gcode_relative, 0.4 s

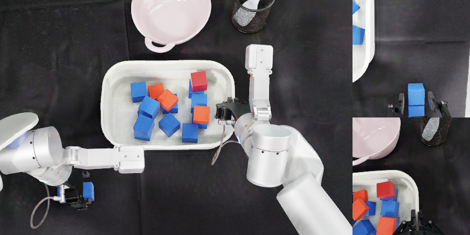R 505 -114 64, 65 8 -76, -4 -99 -14, 4. L 357 181 51, 1 -18 -98, -100 -5 0, 44. Camera 91 22 1110, 35 -2 -94, -6 -100 0

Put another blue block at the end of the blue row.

T1 G91 G1 X0.0 Y0.0 Z0.0 A0.0 B0.0 C0.0 S0.0
T2 G91 G1 X24.5 Y-13.3 Z30.0 A-4.5 B-2.2 C15.3 S45.3
